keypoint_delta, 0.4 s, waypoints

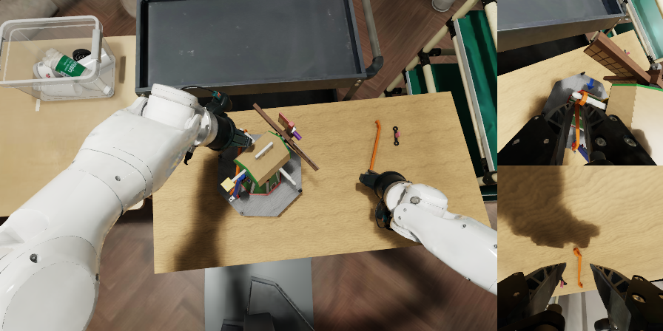R 369 796 170, 12 87 48, -96 -3 29, 39. L -22 670 229, 47 87 15, 83 -38 -41, 7. Camera 861, 0 97 24, 100 0 0

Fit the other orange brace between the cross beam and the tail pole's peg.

R502501503505500496497500500 L500500500494503503506497497
